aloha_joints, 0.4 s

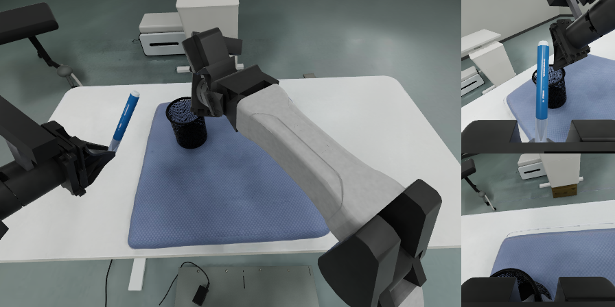R joints 35 136 138 -36 11 27, 530 97 107, 78 30 -56, 17 -95 -27, 7. L joints 17 66 52 -8 42 30, 364 255 150, 85 -45 -28, -52 -82 -24, 12. Camera 114 15 487, 60 3 -80, 1 -100 -2
[0.290, 1.160, 0.906, -0.136, 0.737, 0.521, 0.17, 0.604, 2.381, 2.414, -0.634, 0.198, 0.463, 0.09]

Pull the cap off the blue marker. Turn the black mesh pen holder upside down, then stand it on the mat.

[0.290, 1.160, 0.906, -0.136, 0.737, 0.521, 0.00, 0.599, 2.378, 2.407, -0.631, 0.171, 0.462, 0.00]
